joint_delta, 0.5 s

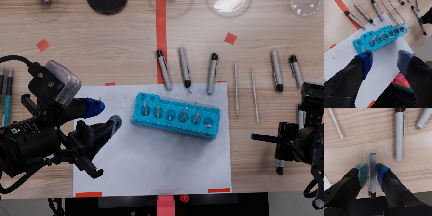R joints -14 30 -8 97 32 -20 -69, 178 -221 35, 11 1 -99, -18 -98 -3, 9. L joints 16 -33 0 119 -59 -21 63, 218 78 186, 33 -70 -64, -63 -67 40, 31. Camera 157 8 698, 13 -1 -99, -3 -100 0

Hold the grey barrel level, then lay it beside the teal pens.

R428529607646633469474491 L470494511482474503520499
